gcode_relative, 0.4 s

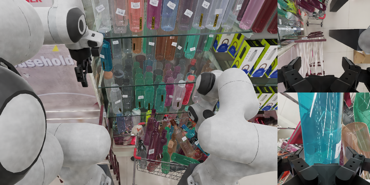R 375 -381 -382, 3 -4 -100, -55 83 -6, 85. L 316 252 280, -7 -1 -100, -100 0 7, 85. Camera -215 48 768, 68 -1 -74, -1 -100 0

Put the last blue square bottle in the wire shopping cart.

T1 G91 G1 X0.1 Y4.5 Z49.7 A1.0 B-1.1 C0.3 S84.7
